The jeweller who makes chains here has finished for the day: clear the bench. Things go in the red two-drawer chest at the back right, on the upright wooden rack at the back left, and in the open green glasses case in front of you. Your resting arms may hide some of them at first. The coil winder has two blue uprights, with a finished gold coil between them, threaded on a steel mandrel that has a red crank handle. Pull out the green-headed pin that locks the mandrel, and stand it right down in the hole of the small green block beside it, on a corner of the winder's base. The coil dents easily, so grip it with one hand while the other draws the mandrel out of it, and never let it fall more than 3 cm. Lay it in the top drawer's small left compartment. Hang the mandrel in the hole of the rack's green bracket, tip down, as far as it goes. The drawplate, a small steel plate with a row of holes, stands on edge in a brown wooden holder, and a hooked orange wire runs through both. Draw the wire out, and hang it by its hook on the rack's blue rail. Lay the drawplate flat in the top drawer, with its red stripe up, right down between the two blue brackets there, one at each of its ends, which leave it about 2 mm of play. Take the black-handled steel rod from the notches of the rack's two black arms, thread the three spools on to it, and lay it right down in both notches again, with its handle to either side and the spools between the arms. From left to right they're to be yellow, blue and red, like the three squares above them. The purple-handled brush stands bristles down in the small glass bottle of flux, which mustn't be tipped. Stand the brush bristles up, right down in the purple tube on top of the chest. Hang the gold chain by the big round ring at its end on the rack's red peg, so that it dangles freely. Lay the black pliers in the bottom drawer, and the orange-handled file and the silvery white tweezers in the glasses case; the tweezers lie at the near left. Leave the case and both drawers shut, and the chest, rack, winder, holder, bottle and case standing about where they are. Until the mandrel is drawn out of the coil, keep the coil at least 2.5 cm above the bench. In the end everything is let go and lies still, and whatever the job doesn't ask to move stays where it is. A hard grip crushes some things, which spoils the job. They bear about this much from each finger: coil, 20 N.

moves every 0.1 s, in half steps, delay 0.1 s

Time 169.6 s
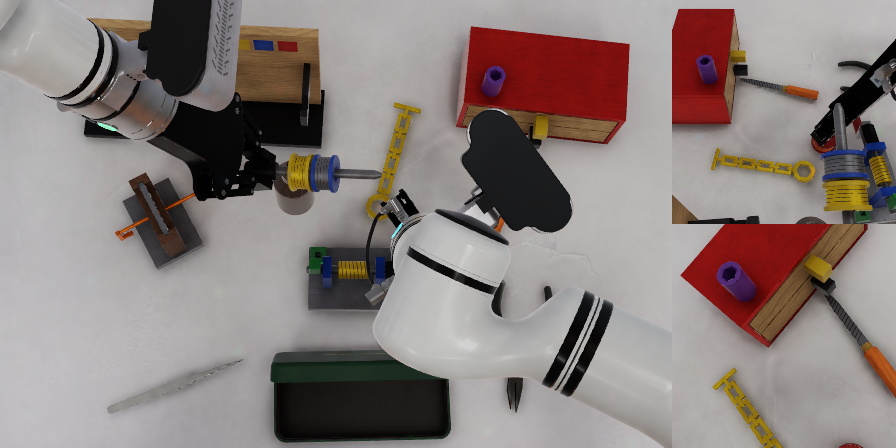C575 R518718308505594533576518438041e561631257 L483698316550587494489500401016e435624269

R500496506495400464500
R503496508495402464500
R502496506499446480500
R502498504502490496500
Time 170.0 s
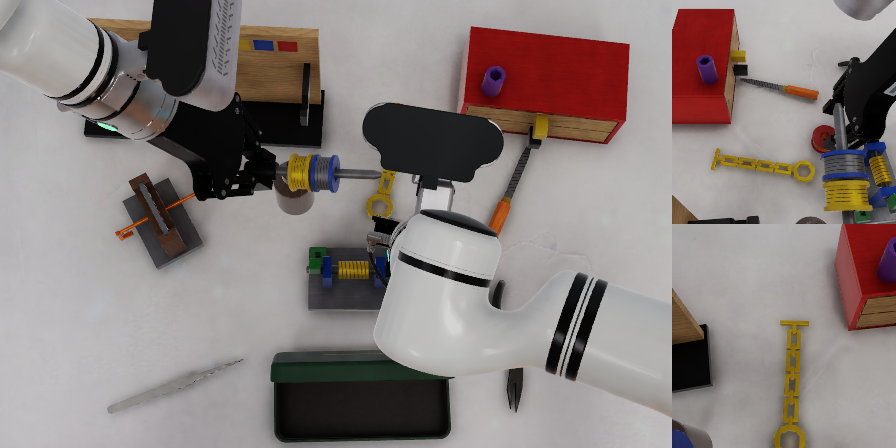C575 R518718308505594534599500485041e561627260 L483698316550587494489500401016e435624269

R504500504
R504500502
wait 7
R500514502
R500526502
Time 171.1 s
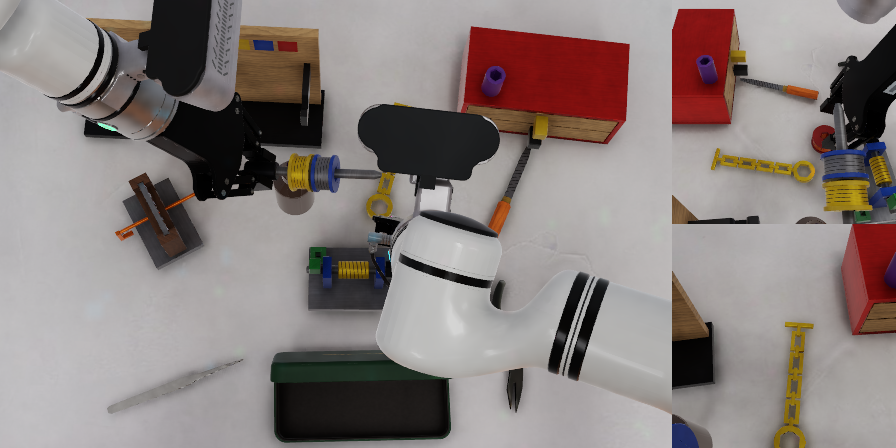C575 R519720309506594534599500484041e561627260 L483698316550587494489500401016e435624269

R498528498
R494522498
R496518498
R496516498
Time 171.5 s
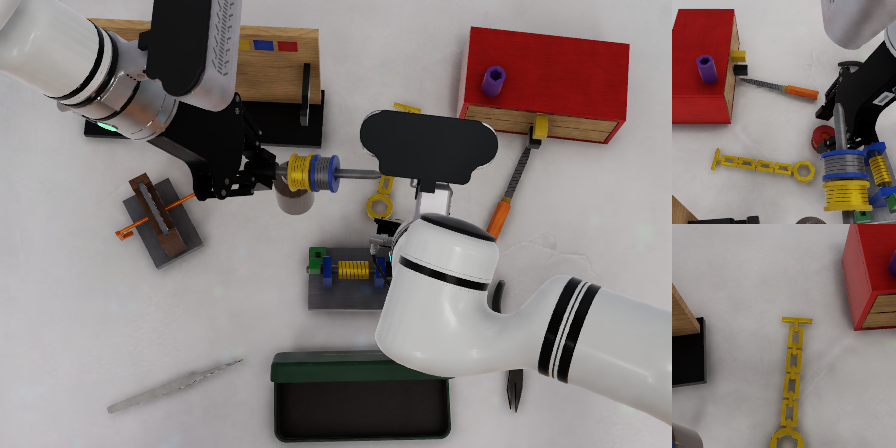C575 R519723309505594534599500484041e560629259 L483698316550587494489500401016e435624269

R498516498
R498514498e494494504
R496514498e492492507
R496508502
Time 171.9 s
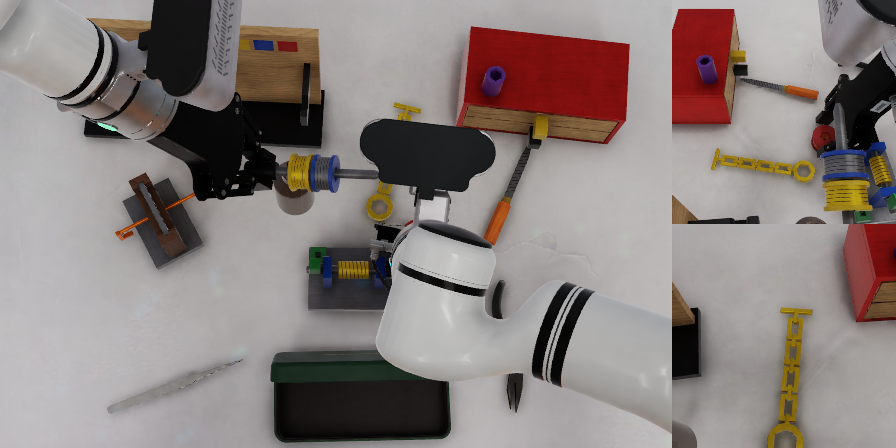C575 R519726309505594534599500484041e559629259 L483698316550587494489500401016e435624269

R498504502
R496502498
R496500498
R496500498
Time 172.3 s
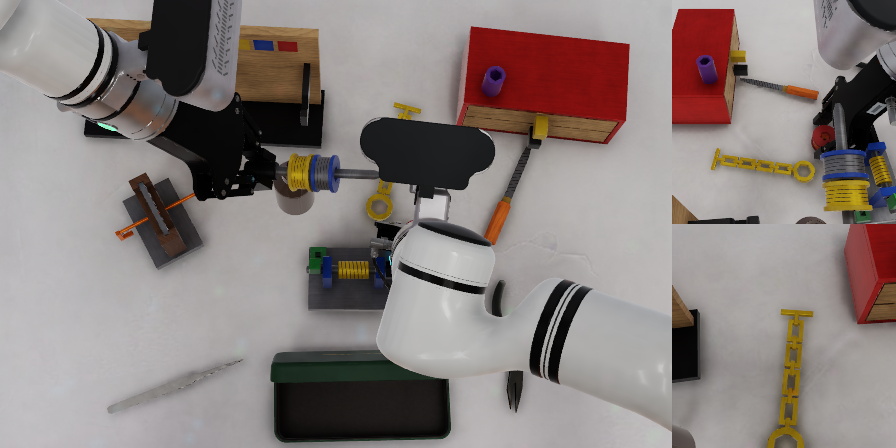C575 R519727309505594534599500484041e558628260 L483698316550587494489500401016e435624269

R496500498
R496500498
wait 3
R500500500498498500460
R500500500498498500460
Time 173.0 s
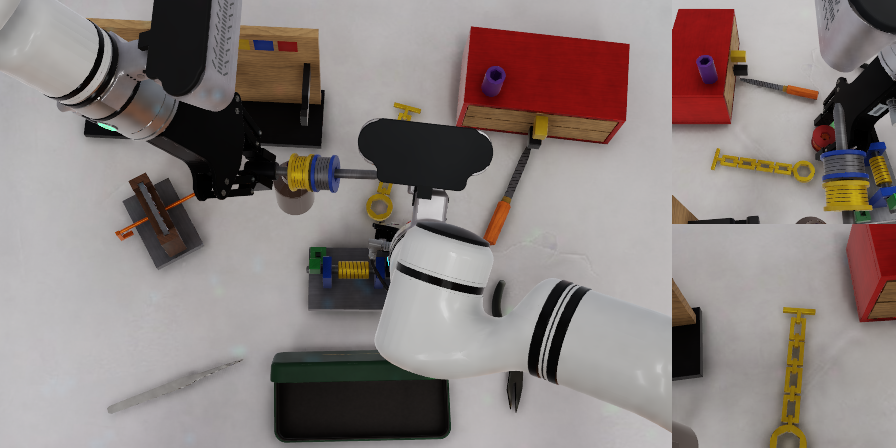C575 R518727309505594534599500485031e558628260 L483698316550587494489500401016e435624269

R500500502500502500469
R502500502500502500469
R500500500500498500469
hold
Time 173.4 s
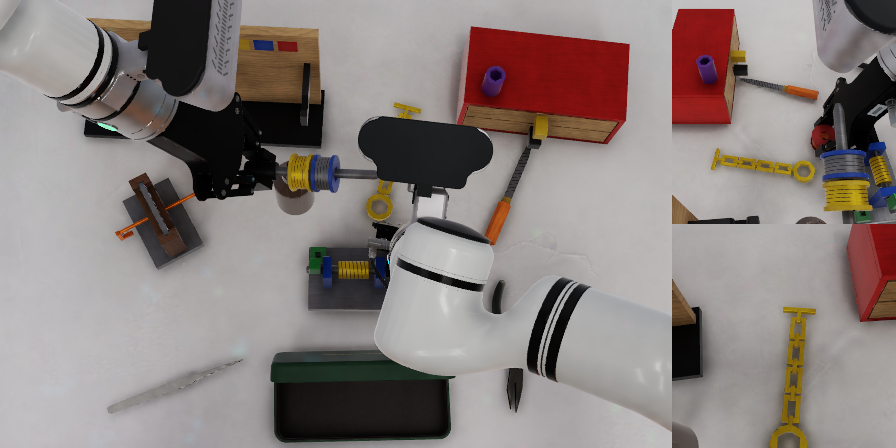C575 R518727309505594534599500485031e558628260 L483698316550587494489500401016e435624269

hold
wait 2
R502468500
R502436500500500502490
R499438508505502518490
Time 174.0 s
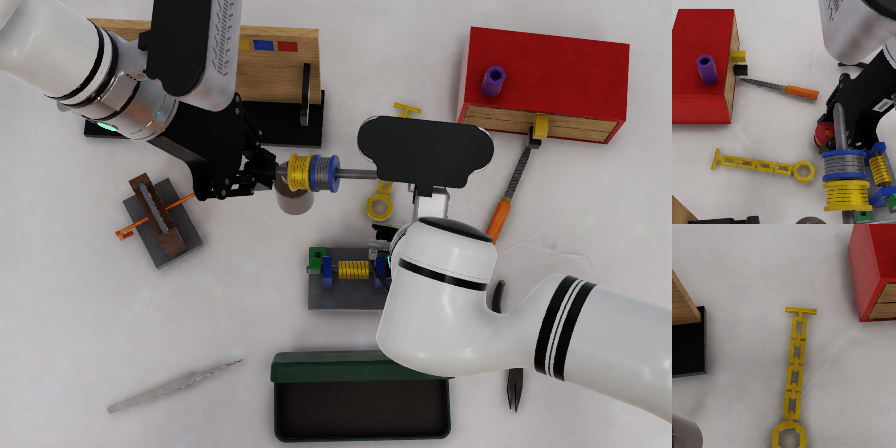C575 R517719309501594534599504486031e565627260 L483698316550587494489500401016e435624269

R503456510508502531490
R509470507507504536490
R509472509507504536490
R504474506507502536490
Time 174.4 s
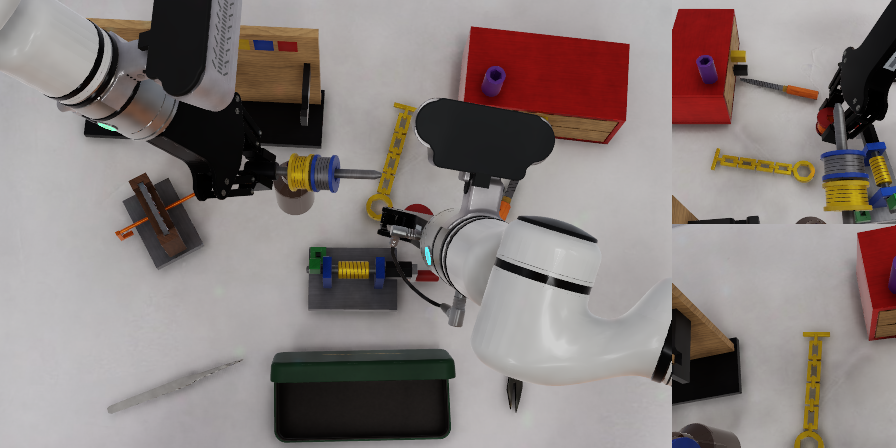C575 R516713310481591538595526485031e579626257 L483698316550587494489500401016e435624269

R504474506505502536490
R504474506505504538490
R502474506505504538490e560516440
R502474502503502538490e550512444
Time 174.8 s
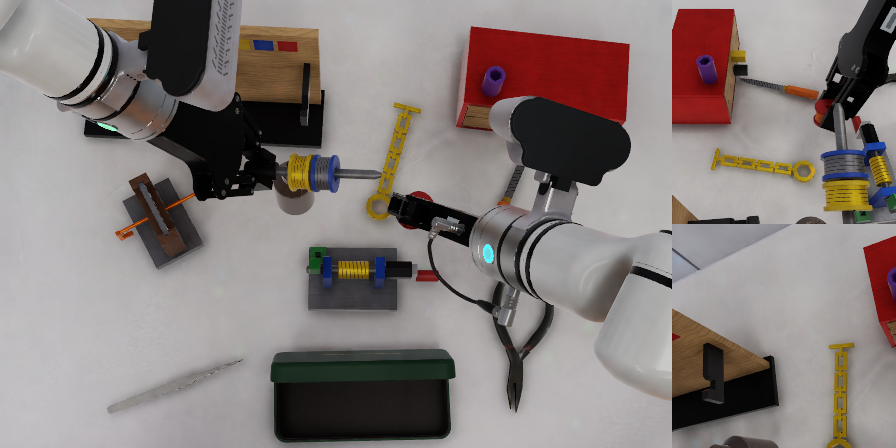C575 R516707311458581542585550487031e593627248 L483698316550587494489500401016e435624269

R500474502503502538490
R504474506503504538490
R502474506503504538490
R503472508501506540490
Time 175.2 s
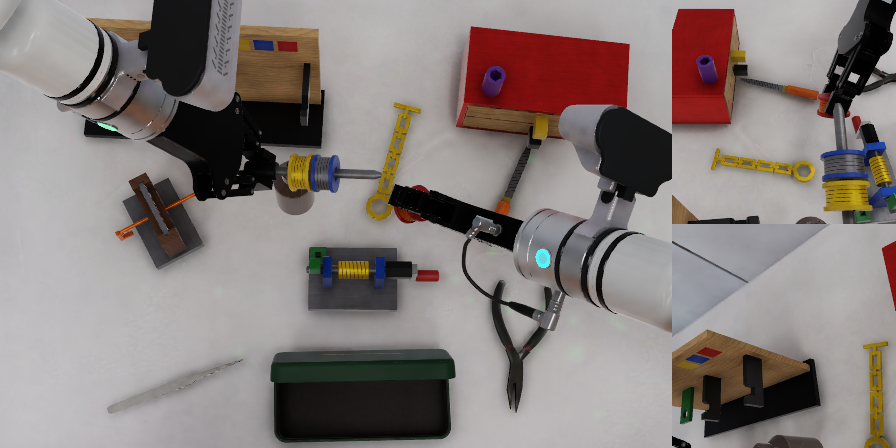C575 R515701312437564544568573492031e600630237 L483698316550587494489500401016e435624269

R503470508499506542490
R492472499495504546490
R485476489493502547490
R483472491495498542490
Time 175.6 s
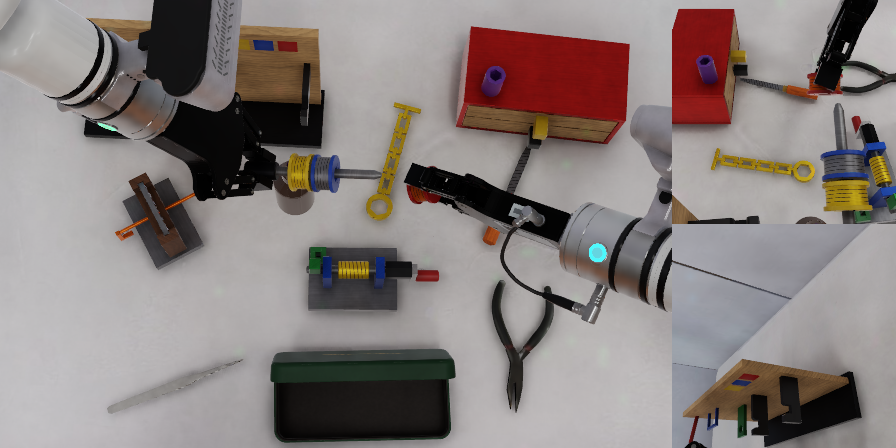C575 R516696313422543545545589493031e596639229 L483698316550587494489500401016e435624269

R486470495497498542490
R482478499500498532490
R476484500500498522490
R476486500499498516490
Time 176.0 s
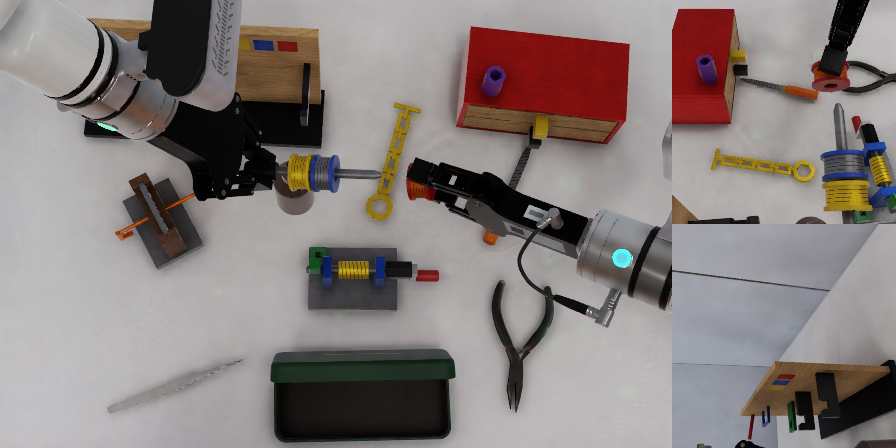C575 R515693313415529544528596493031e589644229 L483698316550587494489500401016e435624269

R480488501501498514490
R480488501501498514490
R484488501501498510490
R490492499
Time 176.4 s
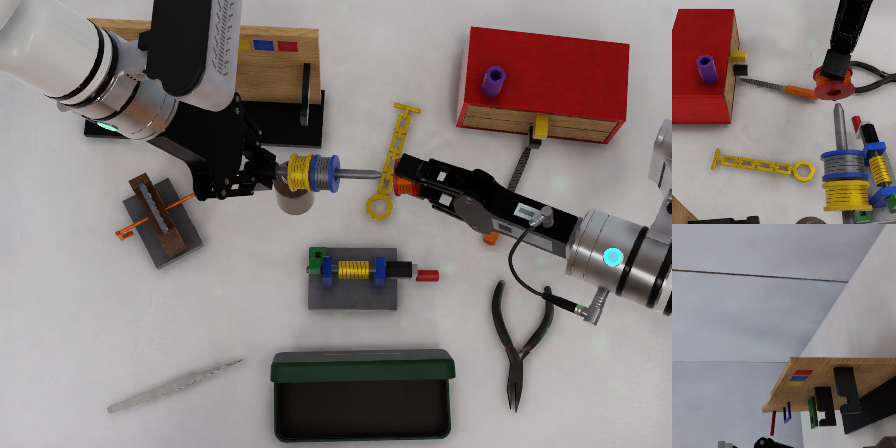C575 R512691313413522544521598493031e585645232 L483698316550587494489500401016e435624269

R494494500
R496496500
R496496500
R496496500
R496498498
hold
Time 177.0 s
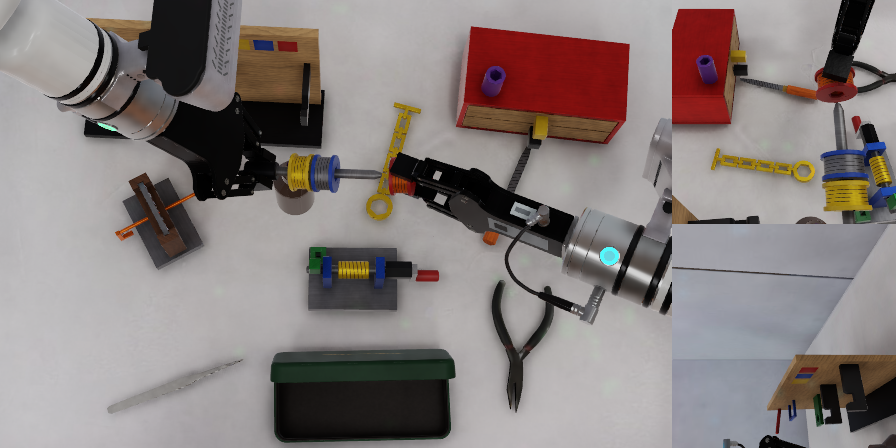C575 R512691313412521543520598494031e585645232 L483698316550587494489500401016e435624269

hold
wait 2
R496500502500504500490
R490500503502508498490
R482508501500506498490
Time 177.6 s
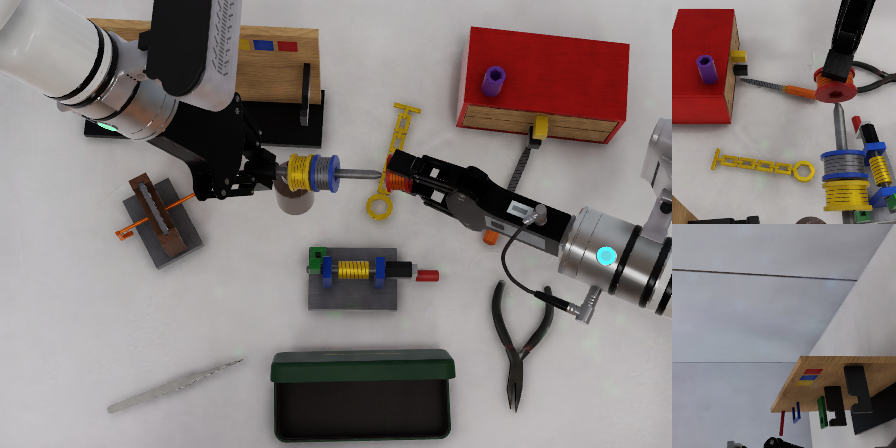C575 R510690314414521546520598494031e584646231 L483698316550587494489500401016e435624269

R476512500
R472510502
R474506502
R478506502
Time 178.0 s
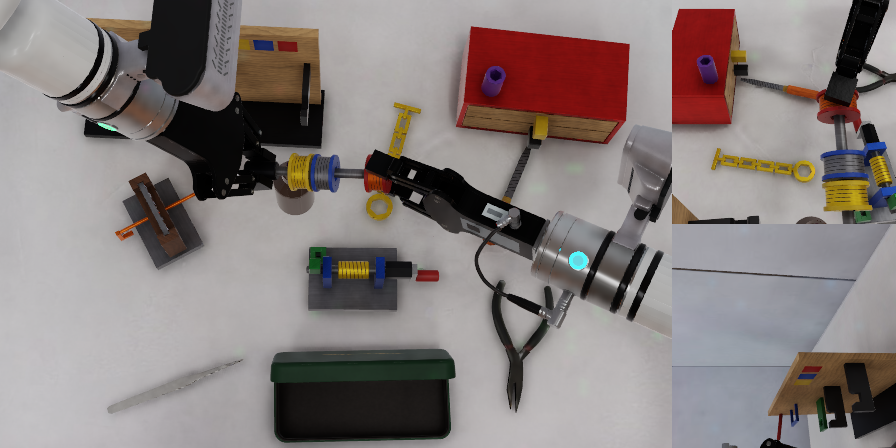C575 R506692314414521547520598493031e582647229 L483698316550587495489500401016e435624269

R486504501
R488504501
R488504501
R486504501
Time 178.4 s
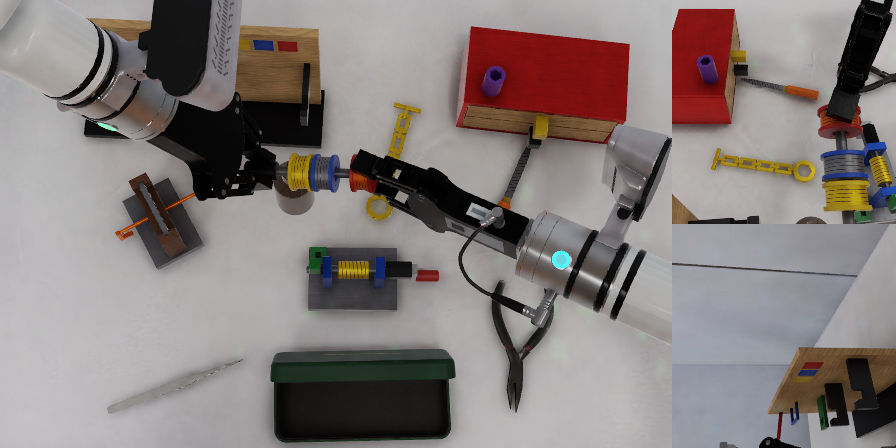C575 R503692314414521547520598493031e581648230 L483698316550587494489500401016e435624269

R486504501
R486504501
R490504501
R496502500
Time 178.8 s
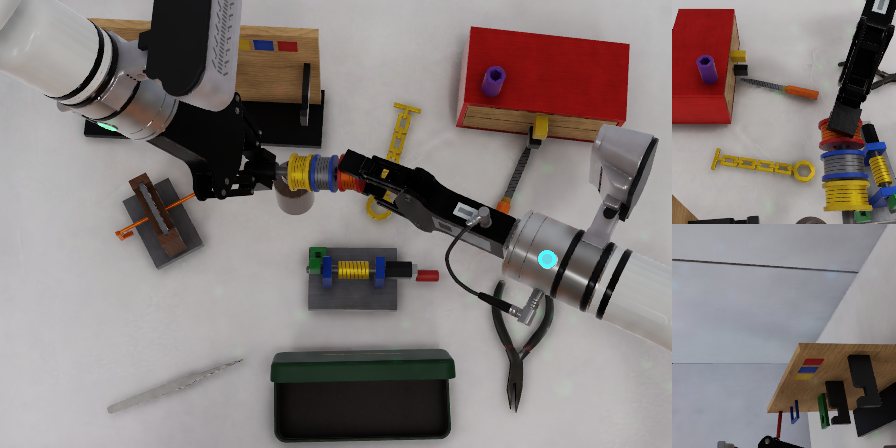C575 R501693315414521547520598493031e580648230 L483698315550587494489500401016e435624269

Re506496506
hold
hold
hold
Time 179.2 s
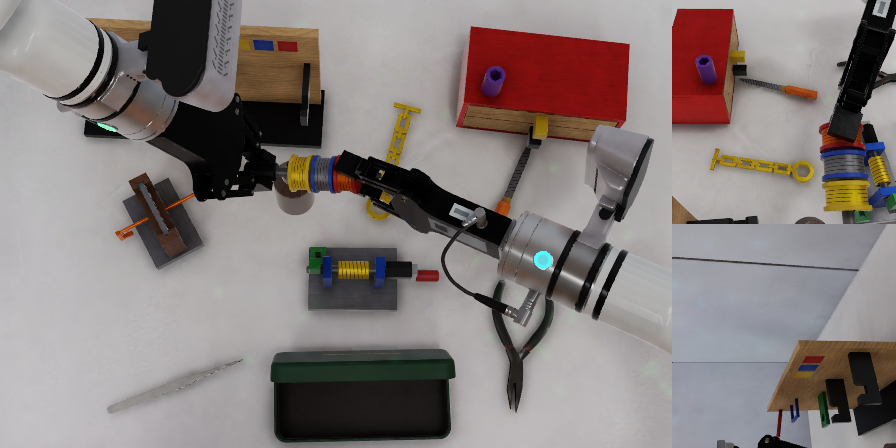C575 R501693315414521547520598493031e580648231 L483698315550587494489500401016e435624269

hold
hold
R500500500500500500514
R500502500500500500510
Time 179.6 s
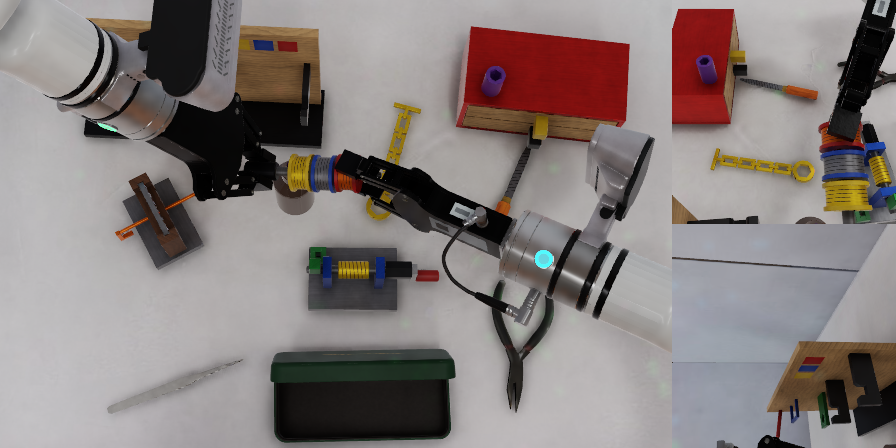C575 R501693315414521547520598493036e580647231 L483698315550587494489500401016e435624269

R500502500500500500508
hold
hold
hold
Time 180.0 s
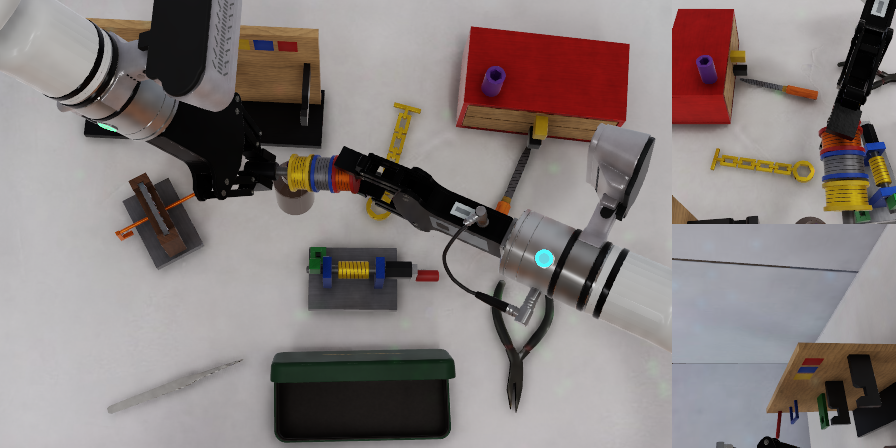C575 R501693315414521547520598493041e581647230 L483698315550587494489500401016e435624269

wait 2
R513496491
R529492484
R541494481
R543496481
R537510489497504482500 L494496506502498502490
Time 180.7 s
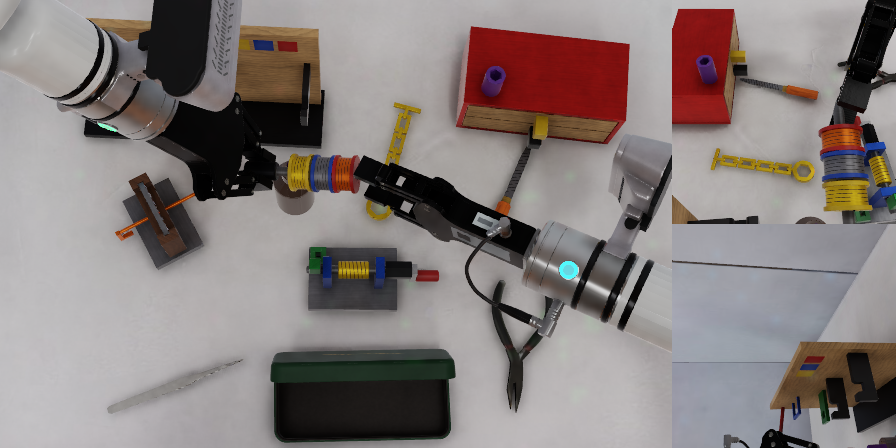C575 R506691311414520546520598494041e586646227 L483698315550587494489500401016e434624268

R536526501494508466500 L489492513506498504490
R539530507497510460500 L485490515506498504490
R545532511497510460500 L483490513506498504490
R541528509497508460500 L485488515506498506490
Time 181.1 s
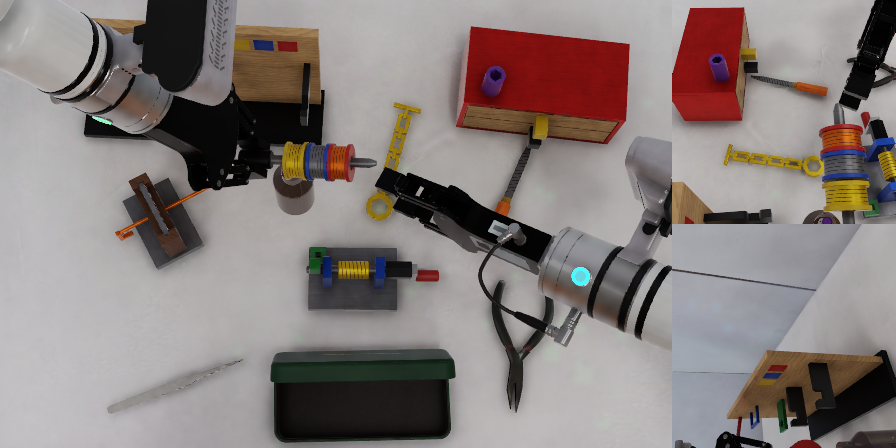C575 R513698310426546549544588484041e597635231 L481695319548588500491505401016e433625268

R541524513499508458500 L485490515506498506490
R541520517501508458500 L485490515506498506490
R544510527507504457500 L483490515506498506490
R553504538507508455500e445370622 L481492517506498506490
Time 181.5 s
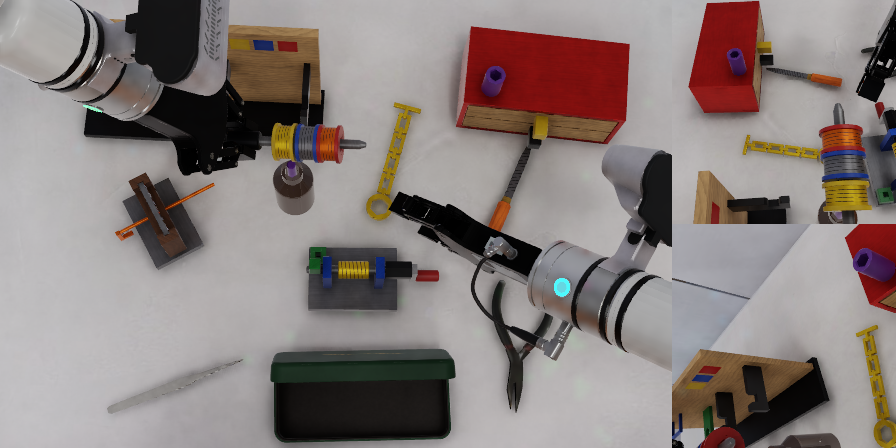C575 R517705308440564548563575480041e601618246 L479693322545589504491509401016e432625267

R551504542503516458500 L479496522508498505490
R539526511491518459500e457474539 L480498524511496507490
R540538497487516457500 L480498524511496507490
R536536495487516457500 L480498524509498507490
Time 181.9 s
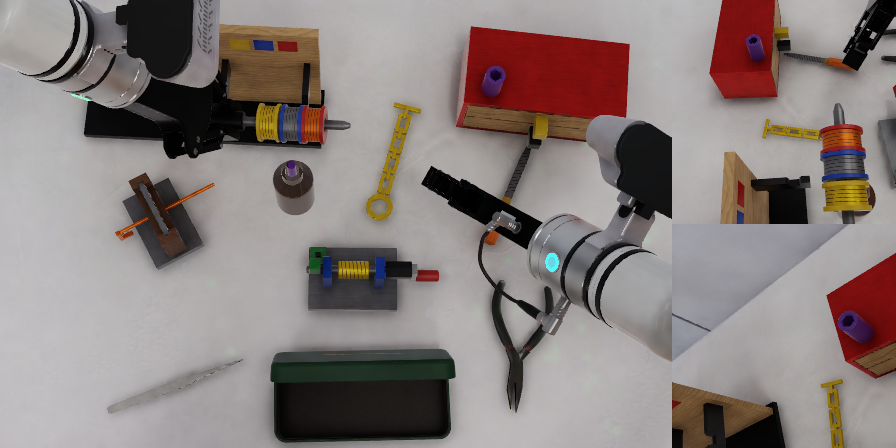C575 R527708314469579553582550473041e590605261 L475693327540591512493516402016e430625267

R526530496491514463500 L480496524509498507490
R522526500495510464500 L482504523510498505490
R522526500495510464500 L483516521508496505490
R512516499496506478500 L487516509
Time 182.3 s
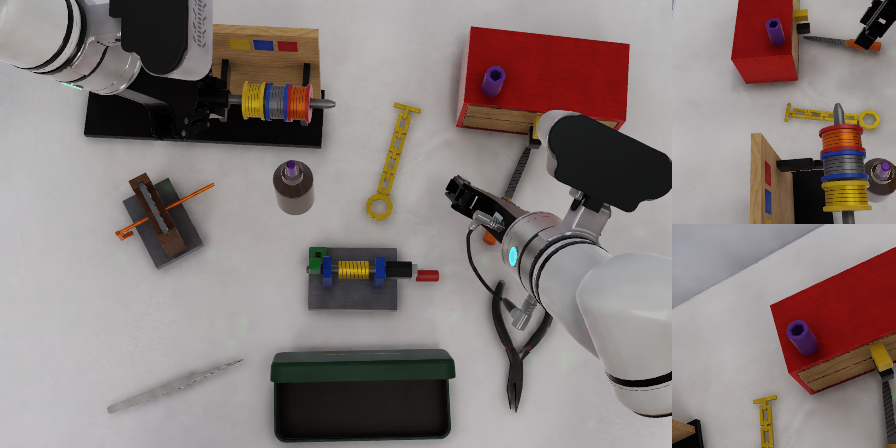C575 R533713315492585551589529465041e579605266 L472694331537591517494521402016e430626266

R508514497497504482500e472528502 L495512508504498502490
R518516503498506478500e472536498 L493514513504500502490
R516520497496508478500 L491516511504500504490
R506512494497504488500 L494508506
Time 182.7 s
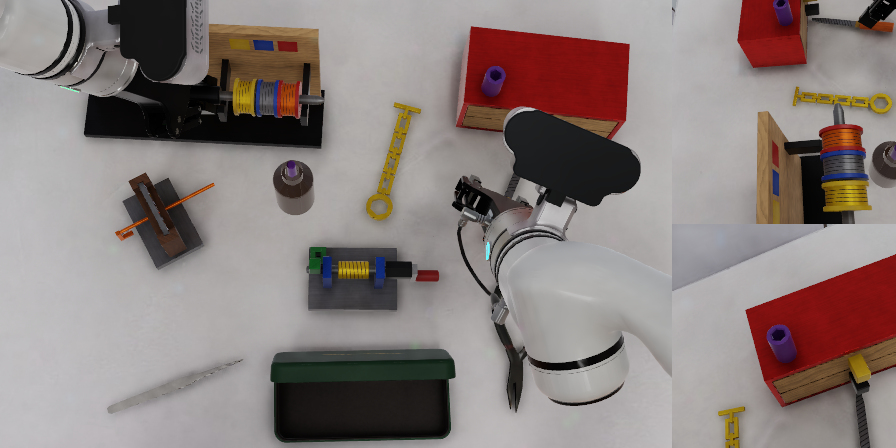C575 R536716315507586550591515462041e572610267 L470696333535592520494524403016e430627266

R502506498499502490500e491530493 L496506504
R510508499499504488500e493540488 L494508504502498502490
R510512495497506490500 L496506506
R506510498497504490500 L498506504502500502490
